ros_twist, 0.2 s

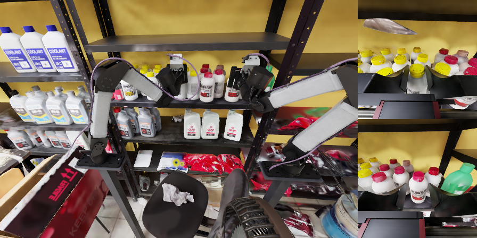R 336 -223 154, 98 0 18, 0 -100 -1, 64. L 409 71 156, 95 -6 30, -7 -100 1, 48. Camera -416 -8 443, 80 9 -59, 9 -100 -3

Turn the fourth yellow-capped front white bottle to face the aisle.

right_twist: {linear: {x: 0.000, y: 0.000, z: 0.000}, angular: {x: 0.00, y: 0.00, z: 0.00}}
right_gripper: {position: 0.064}
left_twist: {linear: {x: 0.001, y: -0.003, z: 0.011}, angular: {x: 0.07, y: 0.05, z: 0.01}}
left_gripper: {position: 0.033}
